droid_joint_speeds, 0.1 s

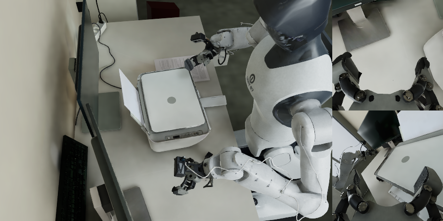R joints -140 -60 128 -126 3 -45 29, 281 -276 258, 74 67 4, 55 -56 -62, 120. L joints 87 -59 -81 -128 61 17 -57, 455 228 187, 80 -16 -58, -17 -99 3, 120. Camera 552 672 1290, -8 -57 -82, -99 14 0

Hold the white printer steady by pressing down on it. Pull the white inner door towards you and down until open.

[-0.32, -0.01, -0.77, 0.03, -0.03, -0.11, -1.02, 0.00, 0.00, 0.00, 0.00, 0.00, 0.00, 0.00, 0.00, 0.00]
